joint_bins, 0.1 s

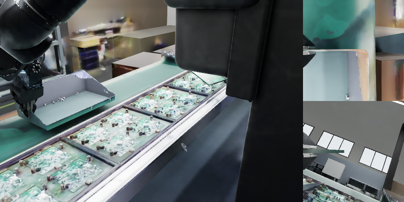R joints 41 -31 4 -54 -118 -7 91, 101 -495 95, 96 0 27, 25 -37 -89, 7. L joints -42 31 -52 -68 90 52 41, 530 199 70, 36 -5 -93, -3 -100 4, 3. Camera -260 585 450, 53 -75 -40, -81 -58 0

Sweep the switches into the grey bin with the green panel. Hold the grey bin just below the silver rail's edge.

130 136 118 129 126 145 118 0 127 124 125 137 122 123 121 0
